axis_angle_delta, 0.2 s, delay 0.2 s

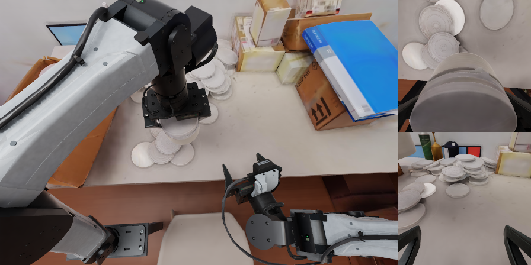R 174 -61 95, 93 26 -26, 27 -96 -1, 98. L 263 98 196, 2 -3 -100, 14 -99 4, 88. Camera 57 64 590, 40 -2 -92, -5 -100 1

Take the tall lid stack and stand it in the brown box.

right position: 0.0 -0.2 0.0; rotation: -0.66 -0.42 -0.63 0.4; gripper: 9.8
left position: -0.7 6.4 2.1; rotation: 0.20 -0.33 -0.92 5.1; gripper: 7.6
